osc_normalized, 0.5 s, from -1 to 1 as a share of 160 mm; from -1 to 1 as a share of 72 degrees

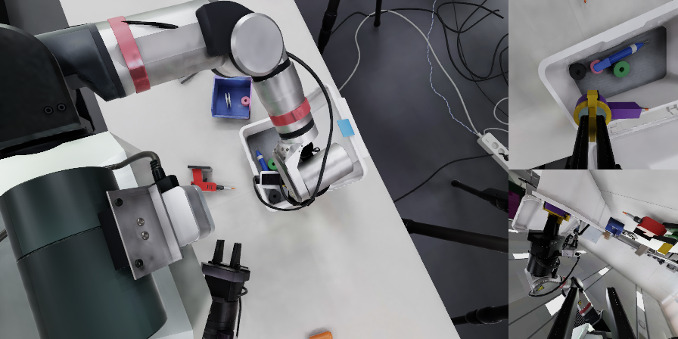R 93 -64 169, 53 85 2, -76 48 -43, 37. L 325 6 124, 1 2 -100, 43 90 3, 8. Camera 182 -23 918, 6 14 -99, 91 -40 0

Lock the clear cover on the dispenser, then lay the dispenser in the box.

[0.000, 0.000, 0.000, 0.000, 0.000, 0.000, 0.13, -0.004, -0.001, -0.156, -0.001, 0.002, 0.002, 1.00]
